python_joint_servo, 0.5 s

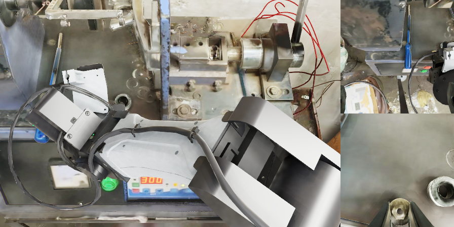R joints 58 120 73 -11 30 36, 324 134 352, 67 13 -73, 22 -98 3, 19. L joints 12 77 97 -83 5 11, 276 277 629, 46 1 -89, 1 -100 0, 98. Camera 3 17 1019, 43 -2 -90, 0 -100 2
right.servo_j([1.018, 2.097, 1.277, -0.192, 0.527, 0.630])
right.gripper.move(0.019)
left.servo_j([0.216, 1.348, 1.689, -1.450, 0.090, 0.186])
left.gripper.move(0.098)

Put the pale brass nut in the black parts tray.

right.servo_j([1.044, 1.642, 0.910, -0.443, 0.426, 0.762])
right.gripper.move(0.000)
